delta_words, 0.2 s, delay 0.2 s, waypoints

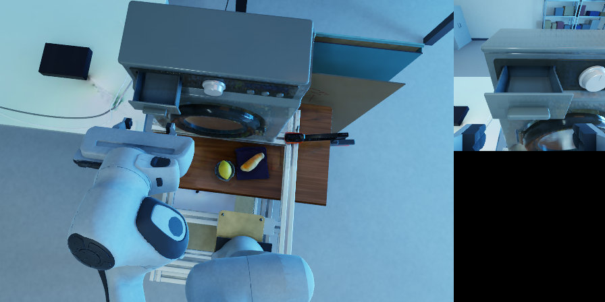R -158 622 169, 10 59 80, 99 0 -12, 73. Camera 1081, 0 98 19, 100 0 0

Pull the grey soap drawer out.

R away 1 tipaway 0 open 1
